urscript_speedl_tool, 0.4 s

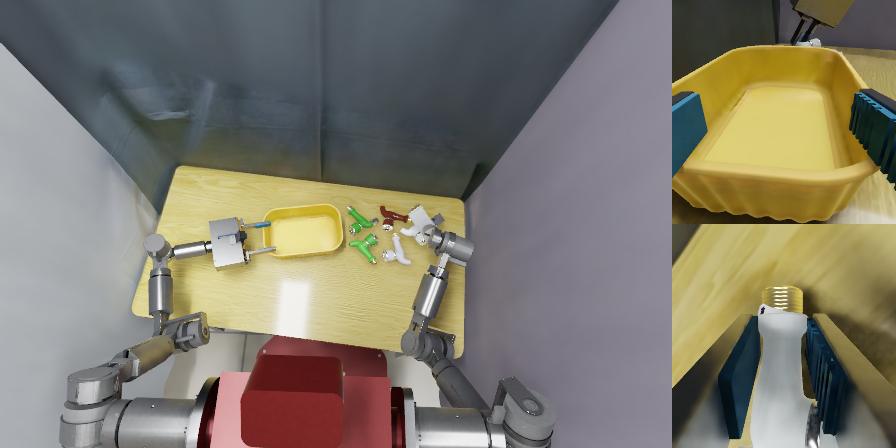R 291 1092 462, 16 85 49, 58 32 -75, 23. L -192 1051 402, 96 13 24, 25 0 -97, 74. Camera 1124, 1 92 39, 100 -1 0

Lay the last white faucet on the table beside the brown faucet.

speedl(in_tool([-0.005, 0.009, 0.011, -0.02, -0.02, 0.00]), a=5) # right
rq_move(119) # right
speedl(in_tool([0.000, 0.000, 0.000, 0.00, 0.00, 0.00]), a=5) # left
rq_move(0) # left
